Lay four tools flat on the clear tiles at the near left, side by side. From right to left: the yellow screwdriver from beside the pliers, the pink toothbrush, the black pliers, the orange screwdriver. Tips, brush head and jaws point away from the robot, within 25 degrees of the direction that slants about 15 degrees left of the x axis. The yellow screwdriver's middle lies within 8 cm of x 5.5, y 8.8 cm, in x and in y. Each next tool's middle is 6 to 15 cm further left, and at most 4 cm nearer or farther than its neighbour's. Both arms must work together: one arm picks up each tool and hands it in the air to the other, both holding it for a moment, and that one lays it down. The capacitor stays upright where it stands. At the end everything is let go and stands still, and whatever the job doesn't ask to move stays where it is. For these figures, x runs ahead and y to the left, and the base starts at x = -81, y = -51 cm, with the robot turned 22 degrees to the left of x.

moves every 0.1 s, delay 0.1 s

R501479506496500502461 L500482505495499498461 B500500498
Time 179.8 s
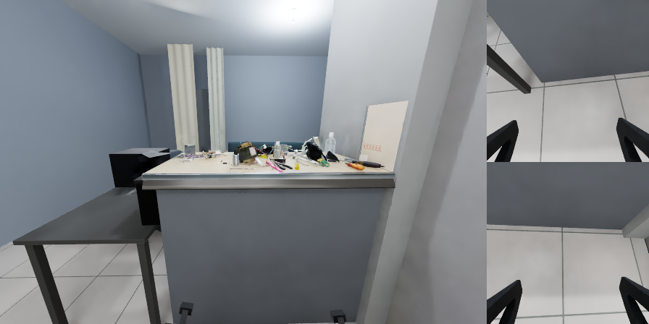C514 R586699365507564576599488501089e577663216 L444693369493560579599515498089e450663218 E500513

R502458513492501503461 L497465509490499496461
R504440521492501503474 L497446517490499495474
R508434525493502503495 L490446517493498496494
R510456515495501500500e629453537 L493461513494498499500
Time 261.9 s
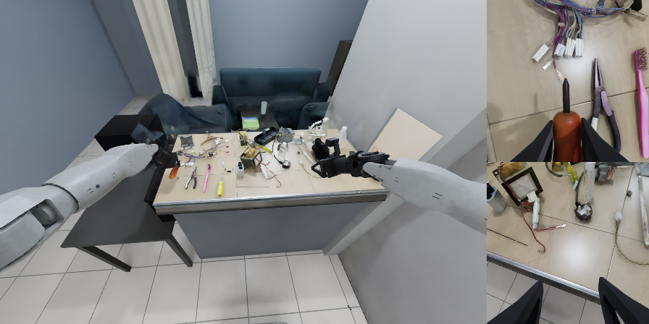C544 R582624372465569563591508541050e670576254 L417656403521589540598481490024e393580277 E497545

R509497500501501496500 L496512506499499507490
R508498500501501497500 L497514503499500506490
R506499500500501497500 L495514502499499506490e507495509
R505498500 L495513502499499506490e506494509
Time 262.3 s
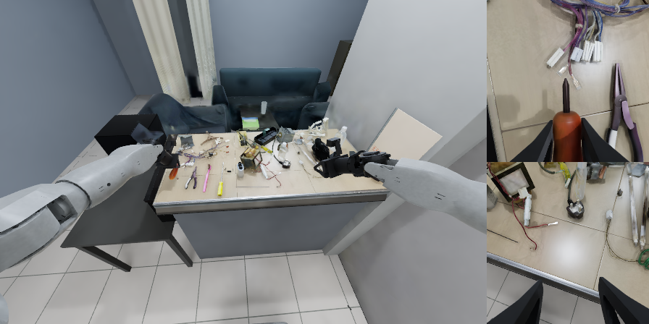C544 R584624372469570564592504540050e670575253 L415661405512591539599490491024e396581280 E497545

R504498500 L497506503499499504490
R503497500 L498499507501500503490
R504498500500500498500 L497500506500500503490
R504498500 L497504503500500504490
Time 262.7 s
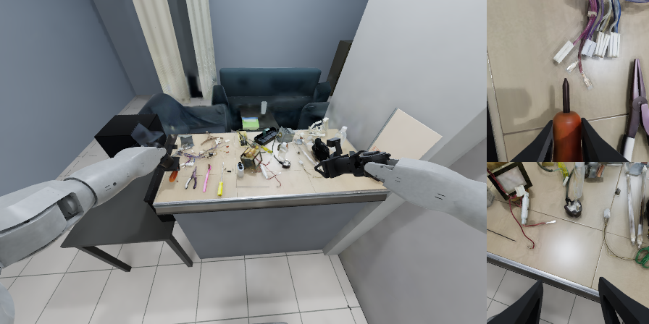C544 R585624371470571564592502540050e670575253 L414665405507592538600495492024e398581283 E497545

R502498501 L497506501499499504490
R502498500 L498506501499499503490
R502498500 L500504501
R501498500
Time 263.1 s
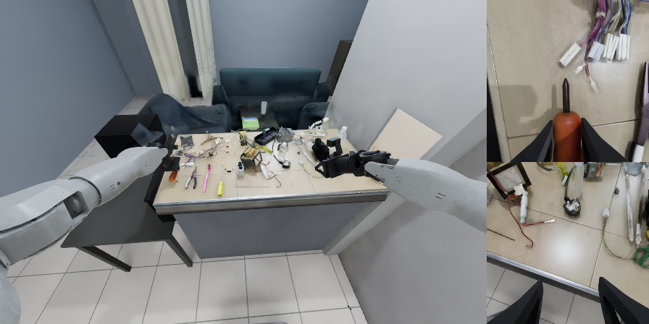C544 R585624371471571564592501540050e670575253 L413667406504593537600498493024e400581284 E497545

hold
hold
hold
hold
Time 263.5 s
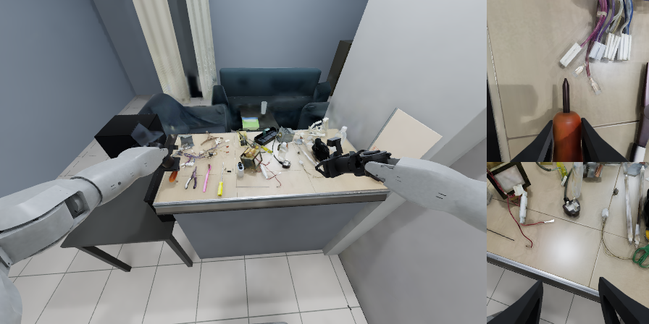C544 R586623372471571564592501540050e670575253 L412667406503593537600499493024e400581284 E497545

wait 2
L500504500
L500509500
L500510500
L502509499
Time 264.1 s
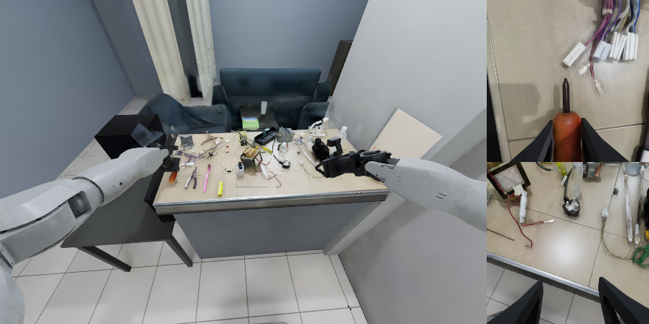C544 R586623371471571564592501540050e670575253 L412669406502593537600500494024e401582284 E497545

L502506500
L501504501
L500502501
L501501501
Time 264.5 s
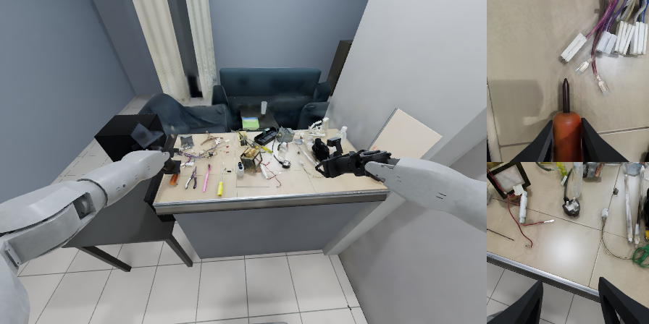C544 R586623371471571564592501540050e670575253 L412672406502593536600500494024e402583285 E497545

L501501501
L501502501
L501501501500501500518
L502500500500501500518
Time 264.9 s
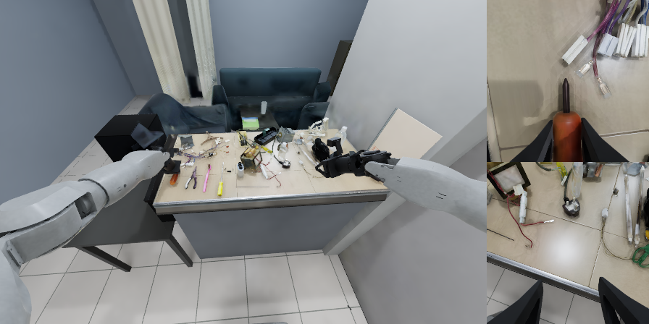C544 R586623371471571564592501540050e670575253 L412673406502593537600500493024e402584285 E497545

L501499500501500500516
hold
hold
hold
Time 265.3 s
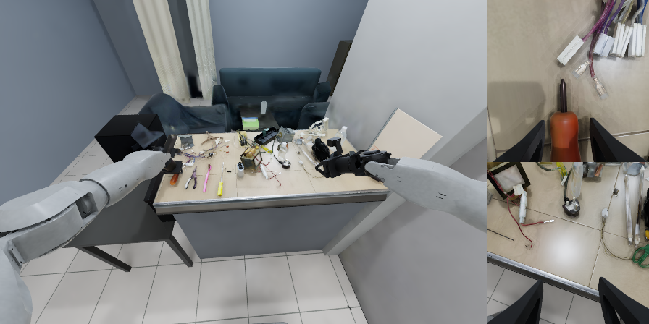C544 R586623371471571564592501540050e670575253 L413673406502593537600501493040e403584285 E497545

hold
L500488500
L500476500
L504467497
L504460496501498500500
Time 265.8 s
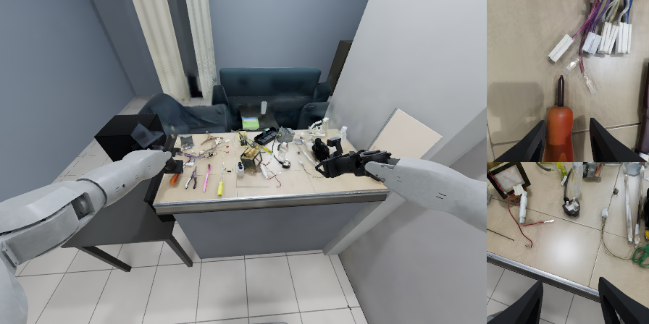C544 R586623371471571564592501540050e670575253 L415669405503593536600500492040e401582284 E497545

L512456490501497499500
L518458483501496500500
L523458478501496500500
L525457476501496500500
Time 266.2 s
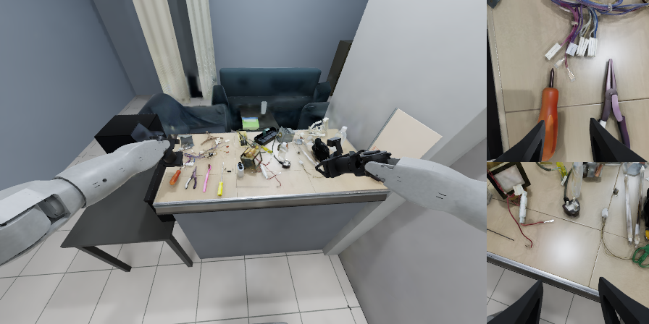C544 R586623371471571564592501540050e670575253 L420653402501592538600500498040e393577279 E497545

L526456476502496499500e481478486
L527456477502495500500e483476489
L514467488502497501500
L505480499
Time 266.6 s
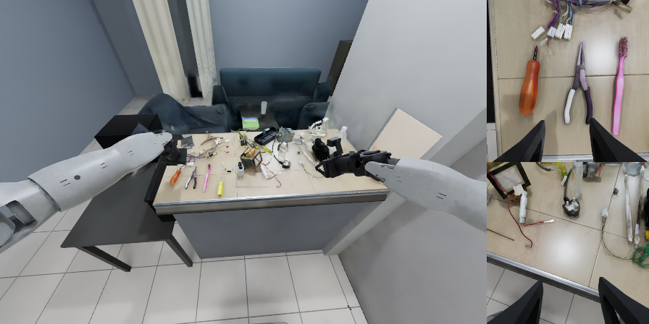C544 R586623371471571564592501540050e670575253 L431639392499592539600500504040e387572274 E497545

L496496502
L496504498
L497504498
L498501499
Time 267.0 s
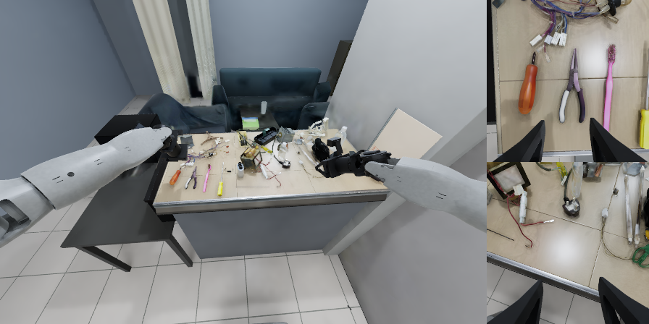C544 R586623371471571564592501540050e670575253 L432635393499591540600499504040e386570274 E497545

L498499500
hold
hold
hold
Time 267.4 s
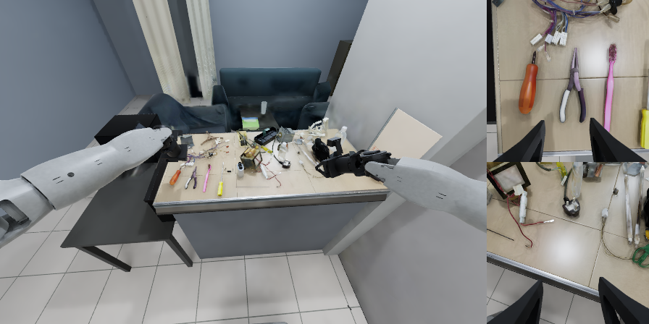C544 R586623371471571564592501540050e670575253 L432635393499592540600499504040e386570274 E497545

hold
hold
hold
hold
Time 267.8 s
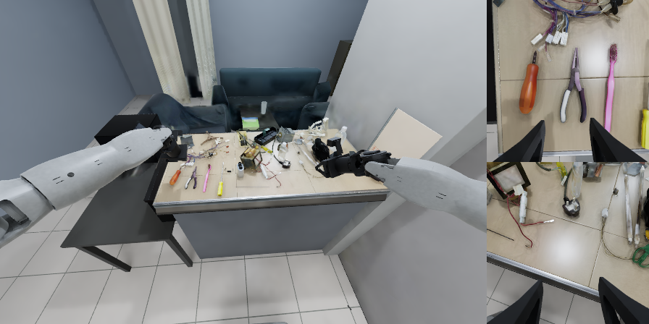C544 R586623371471571564592501540050e670575253 L432635392499592540600500504040e386570274 E497545

hold
hold
hold
hold
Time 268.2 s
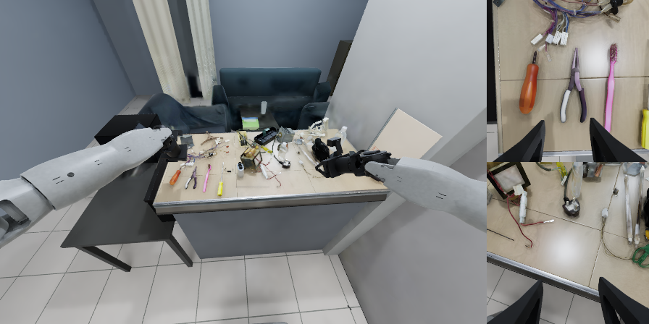C544 R586623371471571564592501540050e670575253 L432635392499592540600500504040e386570274 E497545

done
